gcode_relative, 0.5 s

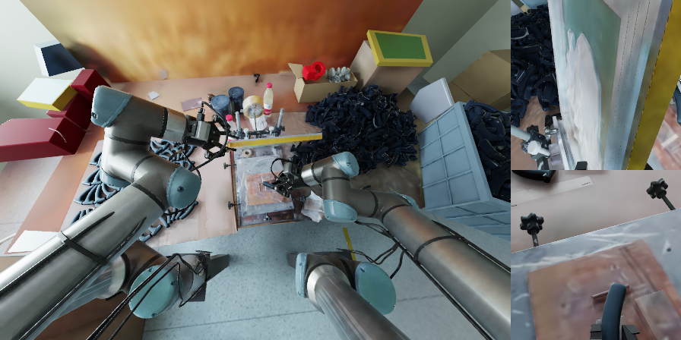R 346 -61 134, 11 58 -81, 98 -20 -1, 18. L 421 100 341, 25 -67 -69, -82 23 -53, 36. Camera 106 29 741, 46 -1 -89, -1 -100 0

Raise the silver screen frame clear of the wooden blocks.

T1 G91 G1 X1.3 Y-1.0 Z-16.0 A0.0 B-0.1 C0.5 S40.1
T2 G91 G1 X0.0 Y0.0 Z0.0 A0.0 B0.0 C0.0 S35.7
